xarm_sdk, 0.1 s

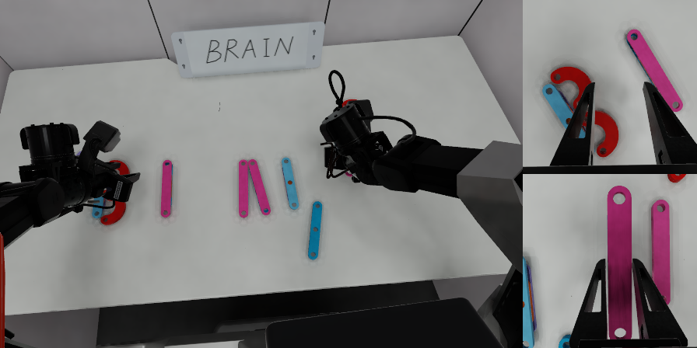R 381 -159 64, 62 -1 -79, -2 -100 0, 21. L 363 292 90, 53 -33 -78, -54 -84 -2, 41. Camera 61 52 712, 40 -4 -91, -10 -99 0
right.set_servo_cartesian([380.9, -159.3, 63.6, 179.9, -38.2, -1.2])
right.set_gripper_position(175)
left.set_servo_cartesian([363.1, 292.2, 90.3, -178.9, -38.7, -33.3])
left.set_gripper_position(342)

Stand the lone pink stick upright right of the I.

right.set_servo_cartesian([364.7, -124.1, 47.7, 179.4, -38.3, 0.5])
right.set_gripper_position(81)
left.set_servo_cartesian([389.2, 368.6, 78.1, -179.6, -37.9, -32.8])
left.set_gripper_position(345)
